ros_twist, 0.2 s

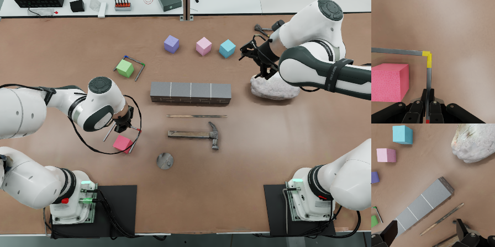R 411 -223 306, 18 30 -94, -66 -67 -34, 89. L 259 284 91, -1 0 -100, 91 -41 0, 7. Camera -87 20 1037, 35 0 -94, -1 -100 -1

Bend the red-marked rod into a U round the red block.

right_twist: {linear: {x: 0.000, y: 0.000, z: 0.000}, angular: {x: 0.00, y: 0.00, z: 0.00}}
right_gripper: {position: 0.089}
left_twist: {linear: {x: -0.002, y: -0.009, z: -0.138}, angular: {x: -0.01, y: 0.01, z: -0.03}}
left_gripper: {position: 0.000}
